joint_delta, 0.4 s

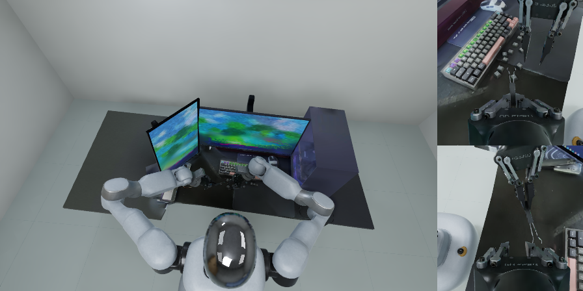R joints 0 55 -53 86 21 -33 -59, 468 -20 107, -5 47 -88, 99 10 0, 30. L joints -12 -36 81 -99 -63 22 16, 482 66 95, 25 -58 -77, -93 -36 -3, 10. Camera -105 38 1426, 55 2 -83, 8 -100 3

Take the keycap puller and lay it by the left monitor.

R494518502451519487535501 L547531485545465424455490
